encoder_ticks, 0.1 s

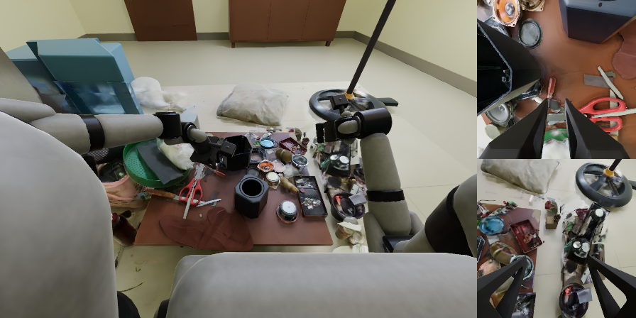R joints -4 17 6 -129 7 80 -2, 594 -276 179, 74 -11 -66, 1 -98 18, 89. L joints -61 51 -73 -93 1 6 -52, 508 143 99, 8 -30 -95, -93 33 -18, 25. Torso joints 21. Base. Camera 66 62 578, 70 0 -72, 0 -100 1
1997,2246,2111,584,2133,2964,2022,89,1359,2623,1219,984,2054,2115,1457,25,21,0,0,2048

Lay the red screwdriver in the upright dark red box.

1997,2246,2111,584,2133,2964,2022,89,1386,2607,1233,1031,2033,2085,1458,25,21,0,0,2048
